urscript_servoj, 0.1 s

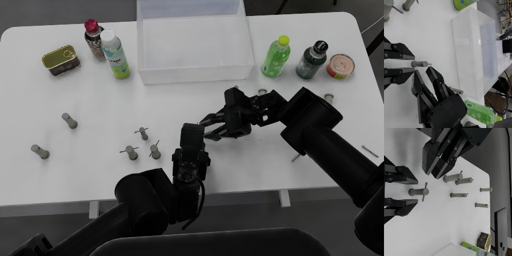R joints -44 -24 66 -49 -20 -11 58, 463 -28 46, -7 81 -58, 100 9 0, 30. L joints -11 21 -54 -107 52 29 58, 414 5 72, 76 -10 -64, -13 -99 0, 16. Camera 143 11 846, 38 0 -93, 1 -100 0
servoj([-0.7606, -0.4174, 1.1441, -0.8624, -0.3516, -0.1966, 1.0129]) # right
rq_move(184) # right
servoj([-0.2006, 0.3744, -0.9343, -1.8723, 0.9145, 0.5092, 1.0207]) # left
rq_move(217) # left

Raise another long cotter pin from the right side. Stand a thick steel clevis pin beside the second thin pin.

servoj([-0.7615, -0.5682, 1.1197, -1.0824, -0.3934, -0.0878, 1.0308]) # right
rq_move(182) # right
servoj([-0.1979, 0.4305, -0.9025, -1.9996, 0.9927, 0.5956, 1.0697]) # left
rq_move(214) # left
